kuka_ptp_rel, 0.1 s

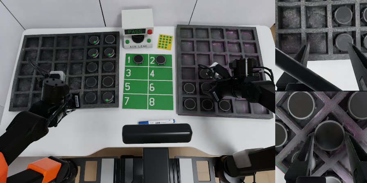R joints 5 92 -47 16 19 -32, 295 -254 50, 38 36 -85, 66 -75 -2, 46. L joints -21 71 -43 19 14 -16, 259 272 124, 64 -1 -77, -1 -100 0, 59. Camera 9 25 790, 35 1 -94, -2 -100 -2

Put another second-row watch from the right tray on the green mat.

R: PTP_REL {A1 4.19, A2 1.16, A3 -2.23, A4 0.04, A5 -2.03, A6 3.42}
R: GRIP(34.3)
L: GRIP(60.3)
